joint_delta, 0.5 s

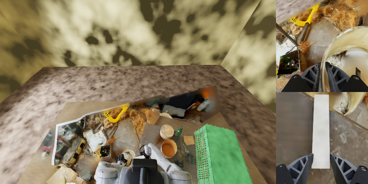R joints -74 -77 39 -64 -48 19 58, 288 -41 37, -4 17 -98, 97 23 0, 34. L joints 70 -64 12 -45 -78 -24 34, 300 256 -38, 66 11 -74, -10 -97 -22, 9. Camera -43 20 1444, 70 3 -71, 3 -100 -1

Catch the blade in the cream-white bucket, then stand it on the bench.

R501509506509508478490466 L498509496515493499474491
